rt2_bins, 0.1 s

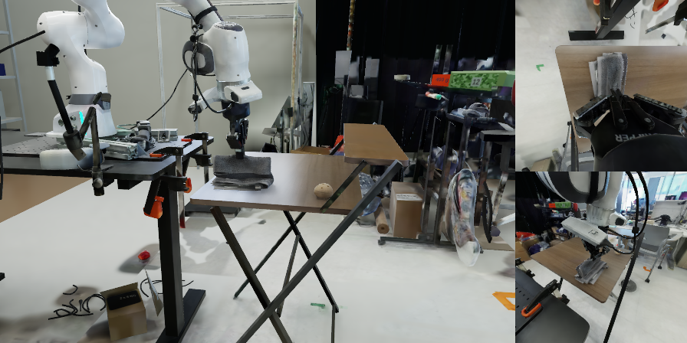R 546 -131 98, 1 24 -97, 1 97 24, 9. Camera 818 -1180 328, -20 95 -25, 98 21 0

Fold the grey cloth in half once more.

0 128 126 124 134 128 128 255
